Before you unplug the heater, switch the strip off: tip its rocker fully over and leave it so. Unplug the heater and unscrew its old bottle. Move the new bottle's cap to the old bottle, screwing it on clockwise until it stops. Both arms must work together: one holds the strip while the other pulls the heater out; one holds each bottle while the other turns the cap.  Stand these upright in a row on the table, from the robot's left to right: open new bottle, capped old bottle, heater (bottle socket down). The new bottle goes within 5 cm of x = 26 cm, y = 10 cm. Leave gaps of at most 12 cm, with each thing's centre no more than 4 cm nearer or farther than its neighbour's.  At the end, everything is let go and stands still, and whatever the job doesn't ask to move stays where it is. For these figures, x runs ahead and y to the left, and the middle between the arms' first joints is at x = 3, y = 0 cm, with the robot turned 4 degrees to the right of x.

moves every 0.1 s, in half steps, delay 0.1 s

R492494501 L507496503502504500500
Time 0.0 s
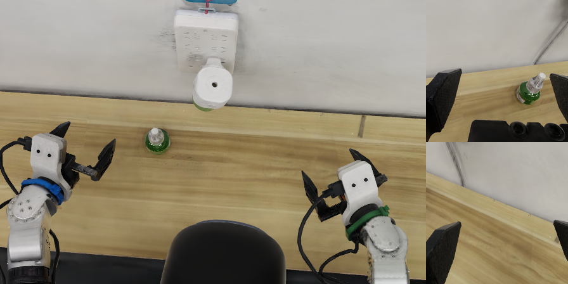C574 R546758318464543583592500540082e560733234 L451758331541538583591486462081e439733249

R483488505501500504500 L513490506504506497500
R461474510503502508500 L529478514510514496484
R446464515504502512500 L540466522515522495484
R424448520506502513500 L555456527521530493474
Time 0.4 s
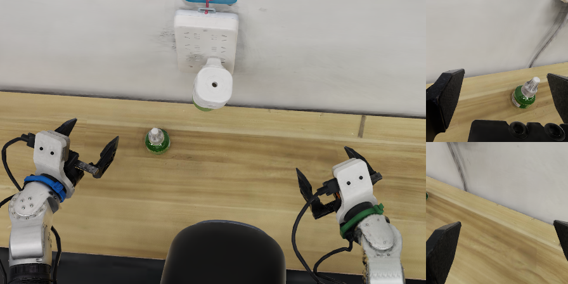C574 R542755319464541583592502539082e558733235 L454756333546534582589485456072e439733250

R412442522504502513500 L562452530525534492482
R404438522505502515500 L568450531525536492473
R404442520505502515500 L568450531525538492481
R404442520505502515500 L570450531525538492473
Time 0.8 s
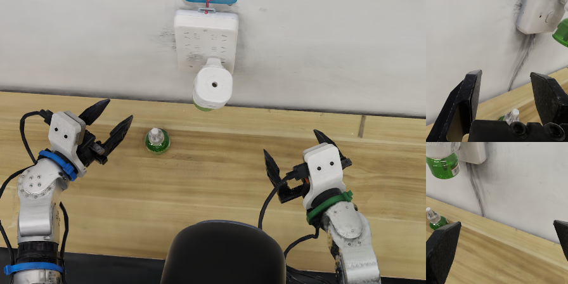C574 R526744324462533586592509537082e551737242 L467746339566517573575489435035e441733260

R404442520505500515500 L568452529525536492482
R411448516504500513500 L561458527521532493481
R421456513502500512500 L556464521519530493489
R440470508501500506500 L541474516513522496488
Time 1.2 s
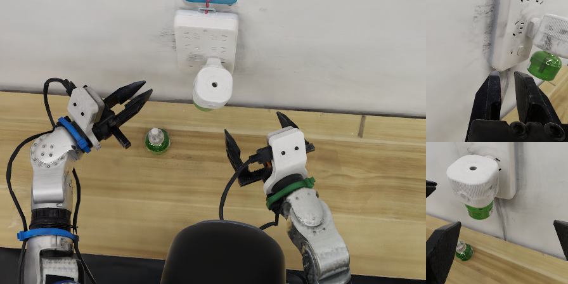C574 R513735328461527588592516535082e542738249 L476738344578505562562495422009e444732269

R458478505500498502500 L528484510510516496494
R476490502 L517492503506508499500
R484494501 L511494502
R490498500 L507494503
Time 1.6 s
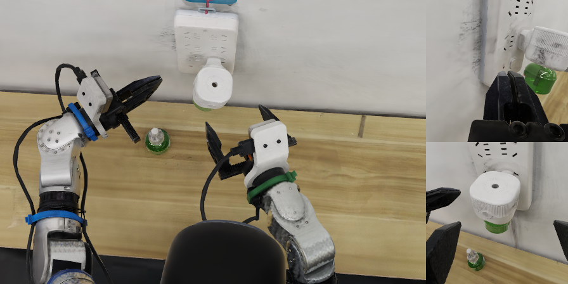C574 R508731329461526588592519535082e538738252 L480736345583501556556498417000e446731275

R490498500 L507494503
R492498499 L507494503
R492498499 L507492503
R492498499 L504492501
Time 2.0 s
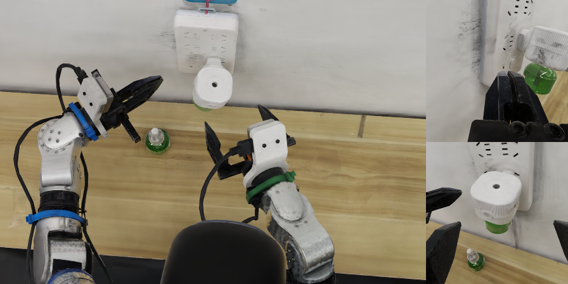C574 R507731329461526588592519535082e538738253 L481736345583501555555498417000e447731275

R494498499 L502496500
L502498500
hold
hold
